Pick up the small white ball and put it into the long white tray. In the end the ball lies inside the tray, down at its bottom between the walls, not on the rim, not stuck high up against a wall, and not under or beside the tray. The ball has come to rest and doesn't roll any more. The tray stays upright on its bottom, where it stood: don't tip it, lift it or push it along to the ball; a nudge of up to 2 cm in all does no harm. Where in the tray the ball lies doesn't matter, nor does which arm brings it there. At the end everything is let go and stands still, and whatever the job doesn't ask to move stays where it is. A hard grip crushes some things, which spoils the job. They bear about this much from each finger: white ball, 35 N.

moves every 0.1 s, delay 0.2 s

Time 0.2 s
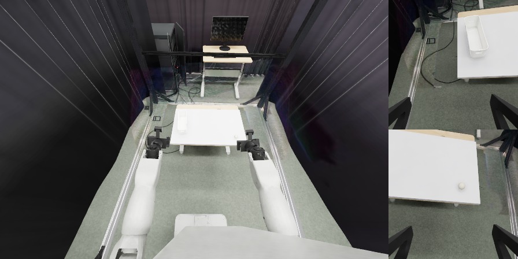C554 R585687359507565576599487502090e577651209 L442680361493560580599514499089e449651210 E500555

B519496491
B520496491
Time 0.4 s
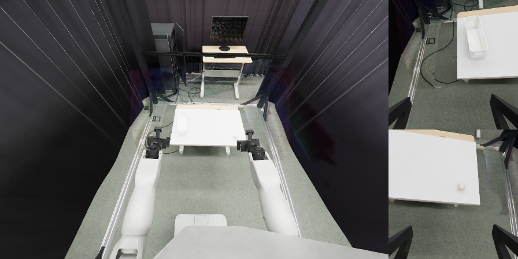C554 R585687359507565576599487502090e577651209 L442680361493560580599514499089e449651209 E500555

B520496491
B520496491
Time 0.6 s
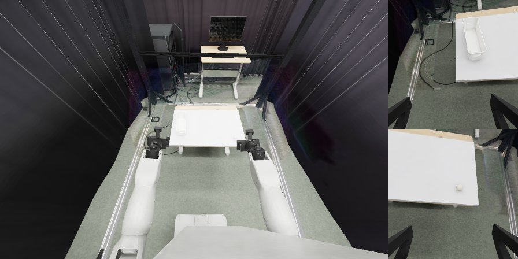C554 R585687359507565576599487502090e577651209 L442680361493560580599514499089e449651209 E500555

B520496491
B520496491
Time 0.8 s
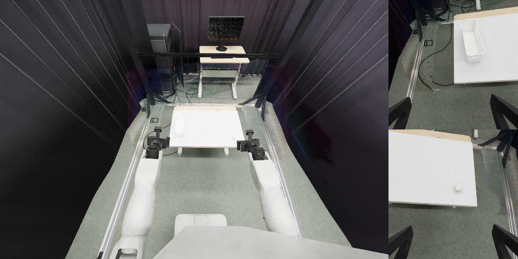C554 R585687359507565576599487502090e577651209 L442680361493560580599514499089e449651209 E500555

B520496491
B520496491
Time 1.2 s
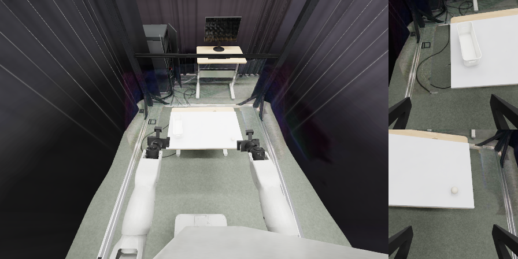C554 R585687359507565576599487502090e577651209 L442680361493560580599514499089e449651209 E500555

B519496491
B520496491
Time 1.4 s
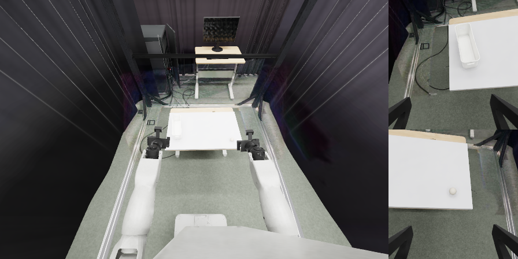C554 R585687359507565576599487502090e577651209 L442680361493560580599514499089e449651209 E500555

B520496491
B520496491
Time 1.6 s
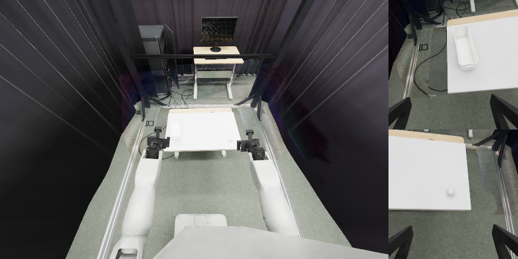C554 R585687359507565576599487502090e577651209 L442680361493560580599514499089e449651209 E500555

B520496491
B520496491
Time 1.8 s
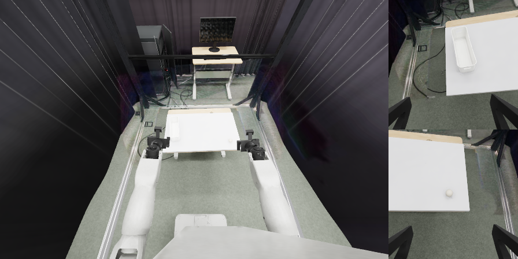C554 R585687359507565576599487502090e577651209 L442680361493560580599514499089e449651209 E500555

B520496490
B520496490
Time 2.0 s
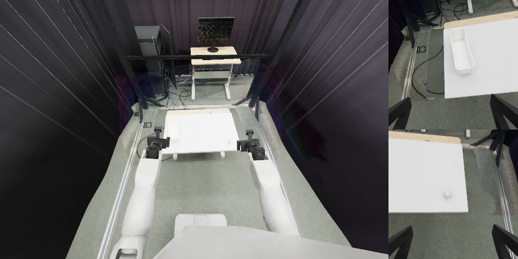C554 R585687359507565576599487502090e577651209 L442680361493560580599514499089e449651209 E500555

B520496491
B520496491
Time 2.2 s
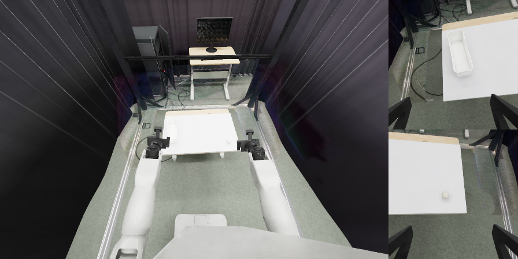C554 R585687359507565576599487502090e577651209 L442680361493560580599514499089e449651209 E500555

B520496491
B520496491
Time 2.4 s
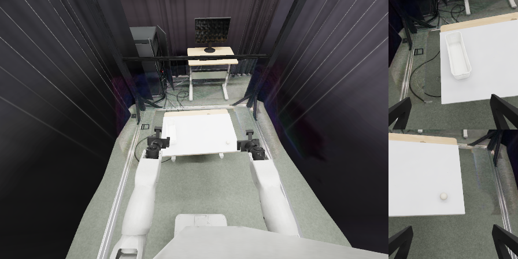C554 R585687359507565576599487502090e577651209 L442680361493560580599514499089e449651209 E500555

B519496491
B519496491
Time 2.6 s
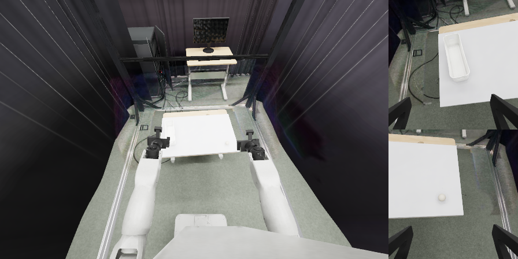C554 R585687359507565576599487502090e577651209 L442680361493560580599514499089e449651209 E500555

B519496491
B520496491
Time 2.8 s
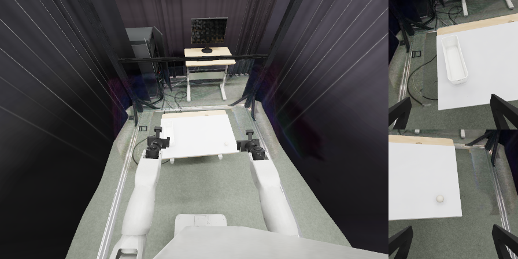C554 R585687359507565576599487502090e577651209 L442680361493560580599514499089e449651209 E500555

B520496490
B520496490
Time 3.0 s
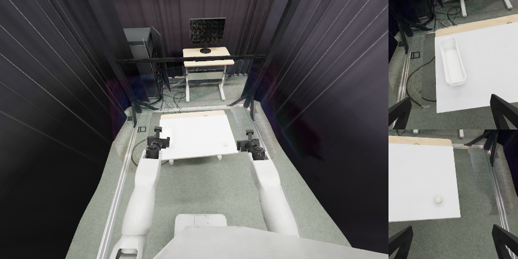C554 R585687359507565576599487502090e577651209 L442680361493560580599514499089e449651209 E500555

B520496490
B520496491
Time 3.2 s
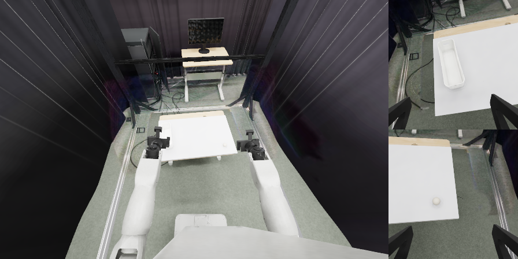C554 R585687359507565576599487502090e577651209 L442680361493560580599514499089e449651209 E500555

B520496491
B520496491
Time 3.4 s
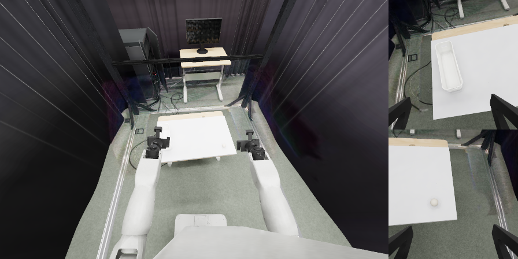C554 R585687359507565576599487502090e577651209 L442680361493560580599514499089e449651209 E500555

B520496491
B520496491
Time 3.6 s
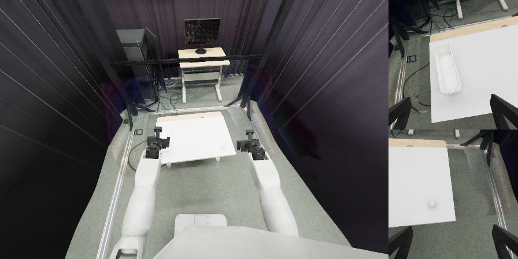C554 R585687359507565576599487502090e577651209 L442680361493560580599514499089e449651209 E500555

B520496491
B520496491
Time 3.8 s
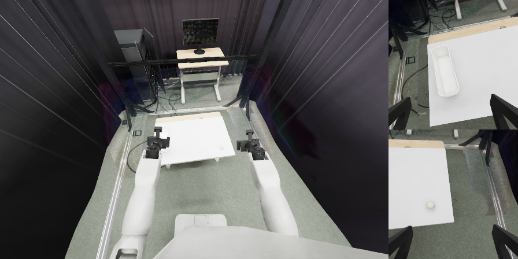C554 R585687359507565576599487502090e577651209 L442680361493560580599514499089e449651209 E500555

B520496491
B520496491
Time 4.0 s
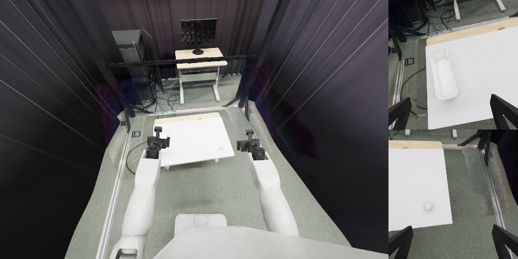C554 R585687359507565576599487502090e577651209 L442680361493560580599514499089e449651209 E500555

B520496490
B520496491
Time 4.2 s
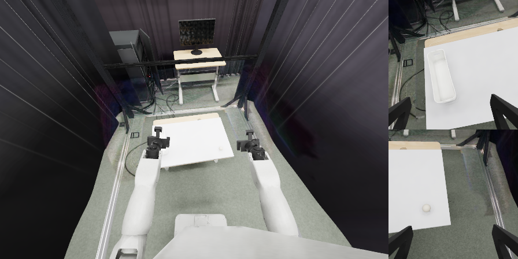C554 R585687359507565576599487502090e577651209 L442680361493560580599514499089e449651209 E500555

B519496491
B519496491
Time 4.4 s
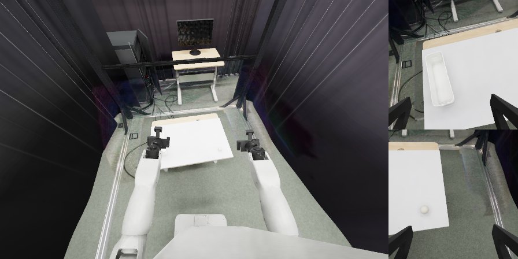C554 R585687359507565576599487502090e577651209 L442680361493560580599514499089e449651209 E500555

B519496491
B520496491
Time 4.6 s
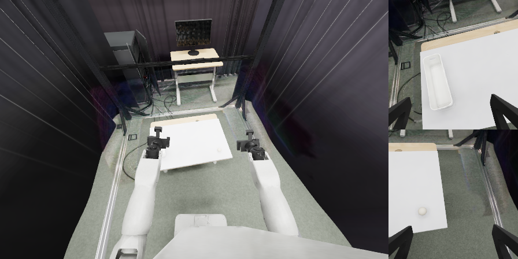C554 R585687359507565576599487502090e577651209 L442680361493560580599514499089e449651209 E500555

B520496491
B520496491
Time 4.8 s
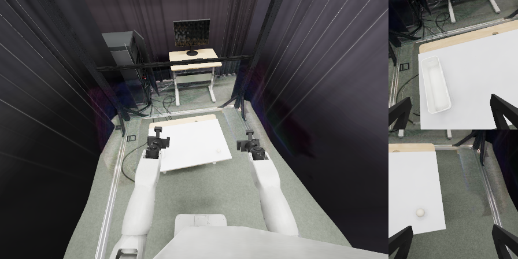C554 R585687359507565576599487502090e577651209 L442680361493560580599514499089e449651209 E500555

B520496490
B520496490
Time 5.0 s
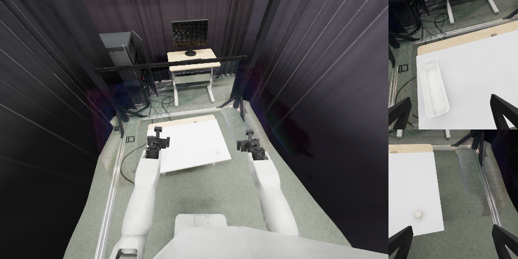C554 R585687359507565576599487502090e577651209 L442680361493560580599514499089e449651209 E500555

B520496491
B520496491
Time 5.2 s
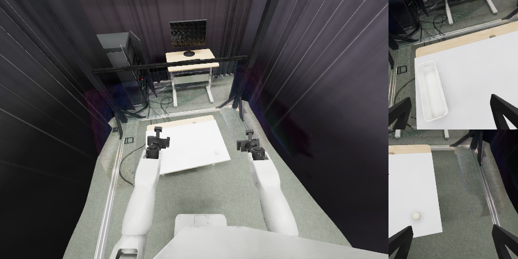C554 R585687359507565576599487502090e577651209 L442680361493560580599514499089e449651209 E500555

B520496491
B520496491
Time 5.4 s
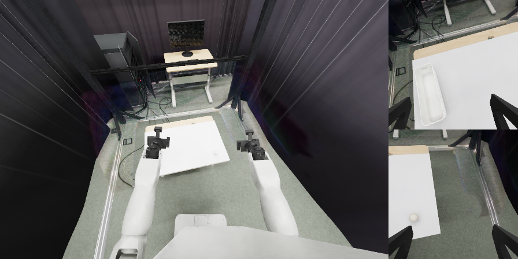C554 R585687359507565576599487502090e577651209 L442680361493560580599514499089e449651209 E500555

B520496491
B520496491
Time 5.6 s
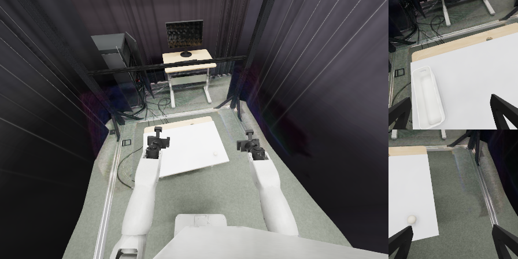C554 R585687359507565576599487502090e577651209 L442680361493560580599514499089e449651209 E500555

B520496491
B520496491
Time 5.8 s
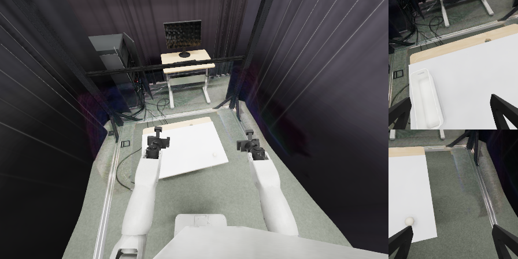C554 R585687359507565576599487502090e577651209 L442680361493560580599514499089e449651209 E500555

B520496490
B520496490
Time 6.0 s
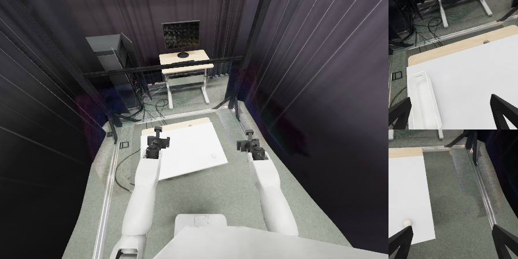C554 R585687359507565576599487502090e577651209 L442680361493560580599514499089e449651209 E500555

B520496491
B520496491
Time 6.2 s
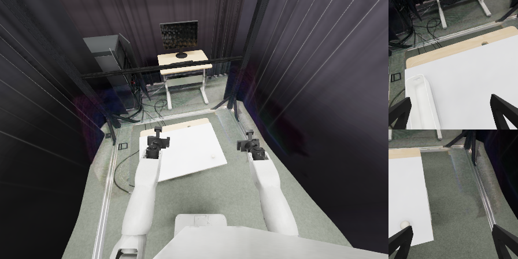C554 R585687359507565576599487502090e577651209 L442680361493560580599514499089e449651209 E500555

B520497491
B520497491
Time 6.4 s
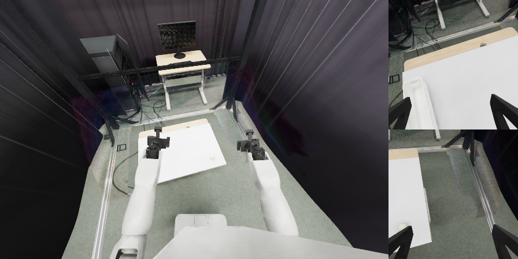C554 R585687359507565576599487502090e577651209 L442680361493560580599514499089e449651209 E500555

B520497491
B520496491
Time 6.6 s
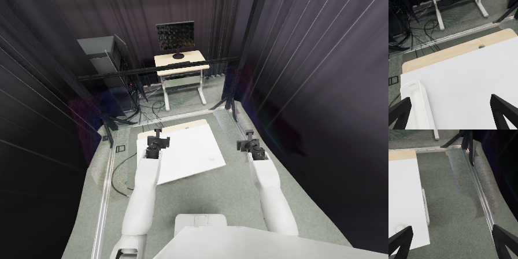C554 R585687359507565576599487502090e577651209 L442680361493560580599514499089e449651209 E500555

B520496491
B520496491
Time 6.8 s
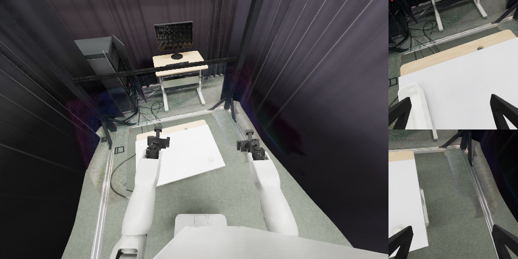C554 R585687359507565576599487502090e577651209 L442680361493560580599514499089e449651209 E500555

B520496491
B520496491
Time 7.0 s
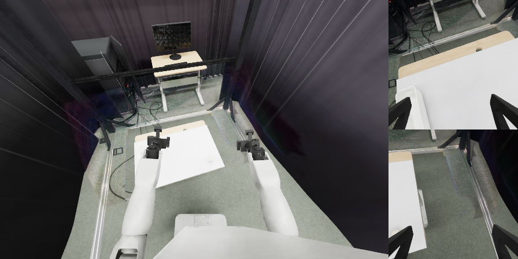C554 R585687359507565576599487502090e577651209 L442680361493560580599514499089e449651209 E500555

B520496490
B520496490
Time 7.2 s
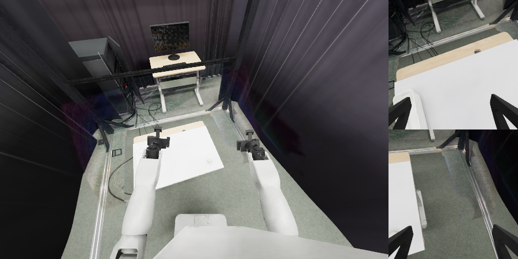C554 R585687359507565576599487502090e577651209 L442680361493560580599514499089e449651209 E500555

B520496491
B519496491
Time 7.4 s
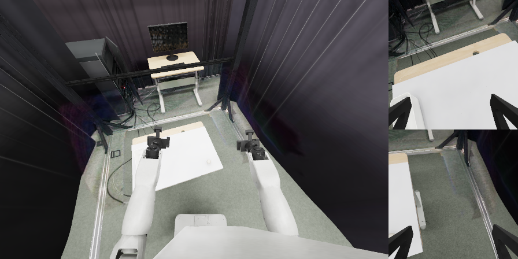C554 R585687359507565576599487502090e577651209 L442680361493560580599514499089e449651209 E500555

B519496491
B519497491
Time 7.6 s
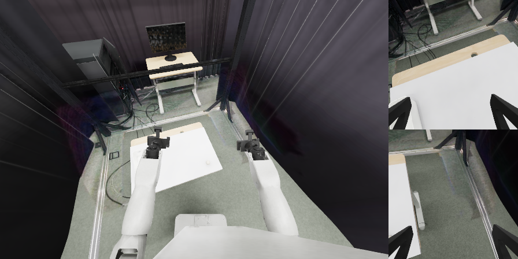C554 R585687359507565576599487502090e577651209 L442680361493560580599514499089e449651209 E500555

B520497491
B520497491
